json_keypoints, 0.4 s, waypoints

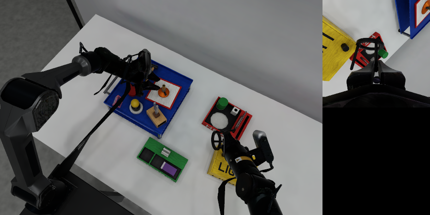R 416 -101 181, 58 31 -76, 38 72 58, 6. L 486 214 168, 40 -66 -64, 86 52 0, 29. Camera 167 1 835, 34 20 -92, 52 -86 0
{"right": {"points": [346.7, -138.4, 271.6, 410.8, -110.7, 173.1, 420.9, -91.8, 188.6]}, "left": {"points": [438.7, 292.8, 244.7, 507.3, 226.3, 168.1, 465.1, 200.9, 168.2]}}

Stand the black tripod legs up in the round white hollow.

{"right": {"points": [370.0, -129.8, 266.5, 449.9, -103.5, 180.3, 451.8, -85.9, 189.7]}, "left": {"points": [438.7, 292.7, 244.8, 507.6, 226.5, 168.1, 464.8, 200.6, 168.3]}}
